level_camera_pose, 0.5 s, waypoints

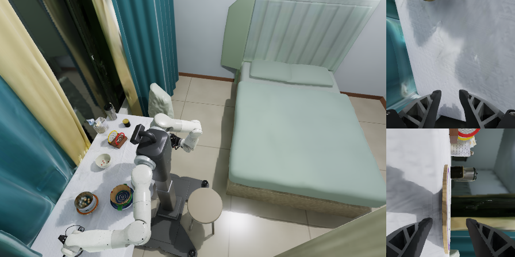R -254 1520 1146, -89 3 46, -2 -100 2, 44. L -709 1327 223, -51 85 14, 79 53 -31, 23. Camera 1519, 0 78 63, 100 0 0
R437880536411503546498400502044 L323832306449585514579553469023

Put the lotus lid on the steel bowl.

R436880537411503546498400502000 L323832306449585514579553469024
